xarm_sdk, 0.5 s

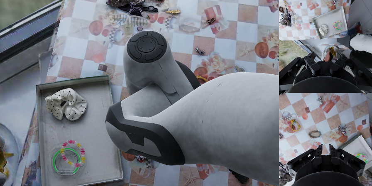R 364 -52 98, 0 -2 -100, -92 40 -1, 26. L 335 300 328, 3 1 -100, -100 4 -2, 85. Camera 86 -73 952, 34 5 -94, 14 -99 0
right.set_servo_cartesian([363.5, -51.6, 97.6, -179.7, -1.1, -113.6])
right.set_gripper_position(257)
left.set_servo_cartesian([335.5, 300.3, 328.0, -178.6, 0.9, -92.1])
left.set_gripper_position(849)

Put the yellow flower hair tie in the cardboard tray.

right.set_servo_cartesian([458.3, -180.7, 91.3, -179.9, -0.2, -116.2])
right.set_gripper_position(256)
